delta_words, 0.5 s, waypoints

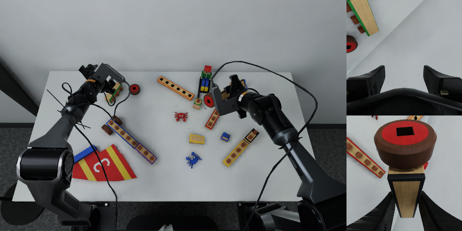R 203 656 394, -16 75 64, -31 -65 69, 31. L -269 711 517, 1 55 83, -74 -56 38, 65. Camera 884, 1 91 42, 100 -1 0

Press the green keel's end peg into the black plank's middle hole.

R right 0 tipaway 0 close 15 L left 8 down 117 near 29 tipnear 18 tipright 27 close 1
